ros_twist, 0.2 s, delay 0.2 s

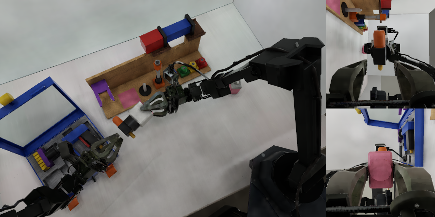R 379 -46 150, 18 98 -1, -3 0 -100, 38. L 341 69 149, 31 -95 -3, 2 -2 100, 49. Camera 153 15 763, 31 -17 -94, -51 -86 -1

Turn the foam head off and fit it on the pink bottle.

right_twist: {linear: {x: 0.000, y: 0.000, z: 0.000}, angular: {x: 0.00, y: 0.00, z: 0.00}}
right_gripper: {position: 0.000}
left_twist: {linear: {x: 0.001, y: -0.002, z: -0.001}, angular: {x: 0.00, y: -0.03, z: -0.02}}
left_gripper: {position: 0.048}
